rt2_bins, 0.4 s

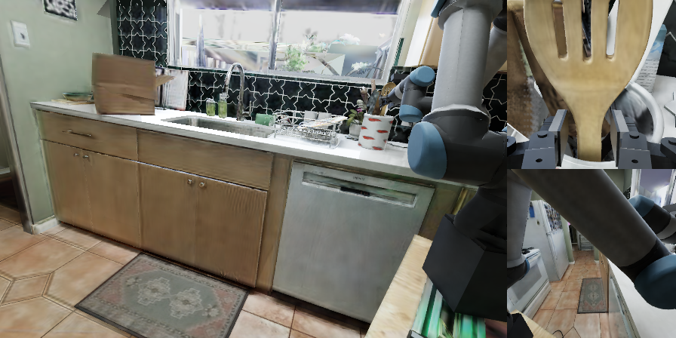R 761 27 228, 90 2 -43, 3 -100 2, 29. Camera -536 486 263, 94 11 -33, 15 -98 10

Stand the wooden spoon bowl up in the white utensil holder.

0 128 128 128 128 128 128 255
